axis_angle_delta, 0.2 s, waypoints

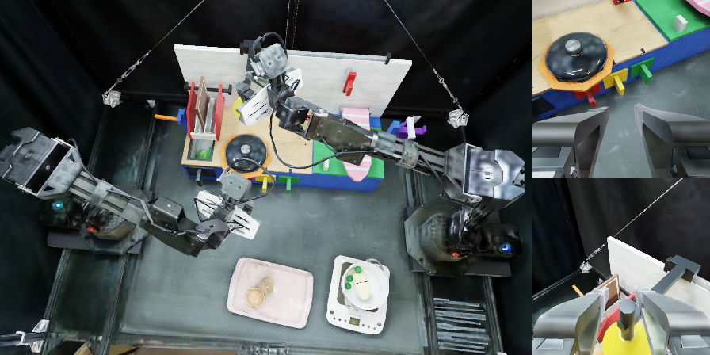R 228 101 407, 67 68 -30, 71 -71 -3, 25. L 24 89 210, 65 -32 -69, -44 -90 0, 23. Camera -230 26 990, 38 1 -93, 6 -100 1

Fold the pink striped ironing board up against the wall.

right position: -0.2 -0.3 0.4; rotation: 0.19 -0.89 -0.42 1.0; gripper: 2.7
left position: 0.0 0.0 0.0; rotation: -0.89 -0.34 0.31 0.1; gripper: 2.4
